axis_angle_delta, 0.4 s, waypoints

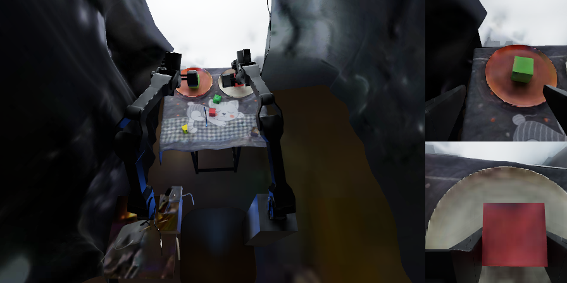R 632 -130 44, 60 11 -79, 19 -98 0, 44. L 533 149 169, 76 4 -65, 4 -100 -2, 85. Camera -190 -25 913, 48 2 -88, 0 -100 -2

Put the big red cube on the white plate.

right position: 0.0 0.0 -0.5; rotation: 0.92 0.01 -0.40 0.3; gripper: 0.0
left position: 0.0 0.0 0.0
